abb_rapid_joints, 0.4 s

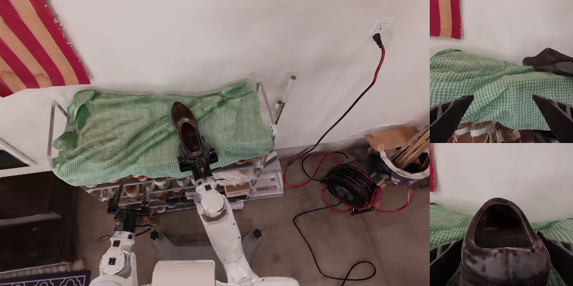R joints -90 -95 66 -107 -6 18 -4, 531 15 311, 95 30 2, 30 -95 1, 87. L joints 134 -92 -104 -135 -10 0 -16, 368 231 283, 100 -9 2, -10 -99 3, 88. Camera 54 -48 1237, 46 -2 -89, -2 -100 1
T_ROB_R: MoveAbsJ [-89.5,-95.2,66.5,-107.4,-6.0,17.7,-3.5], vmax, fine, tool0;
T_ROB_R: g_MoveTo 87.0;
T_ROB_L: MoveAbsJ [133.8,-91.8,-103.9,-135.0,-10.3,0.1,-16.2], vmax, fine, tool0;
T_ROB_L: g_MoveTo 87.6;

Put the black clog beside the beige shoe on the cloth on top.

T_ROB_R: MoveAbsJ [-101.5,-90.5,64.8,-120.1,-6.9,17.9,-4.0], vmax, fine, tool0;
T_ROB_R: g_MoveTo 87.6;
